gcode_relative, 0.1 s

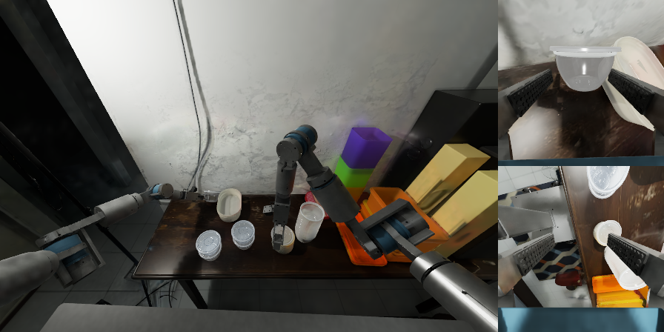R 382 -76 251, 1 0 -100, 99 -17 1, 89. L 741 283 46, 56 -44 -70, -33 -89 30, 91. Base. Camera 49 -2 813, 80 5 -60, 4 -100 -2

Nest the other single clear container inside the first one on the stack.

T1 G91 G1 X0.0 Y0.0 Z0.0 A0.0 B0.0 C0.0 S91.2
T2 G91 G1 X3.5 Y-2.7 Z0.2 A-0.4 B0.0 C0.2 S93.2
